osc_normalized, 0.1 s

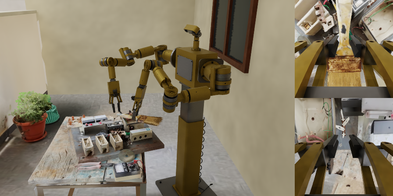R 535 -117 108, -3 24 -97, 100 0 -3, 26. L 473 147 159, 19 -15 -97, -61 -79 0, 28. Camera 937 1677 876, -32 -88 -34, -94 34 0

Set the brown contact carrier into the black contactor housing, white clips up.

[0.007, 0.010, 0.001, 0.001, -0.008, 0.005, 0.46, 0.000, 0.000, 0.000, 0.000, 0.000, 0.000, 1.00]
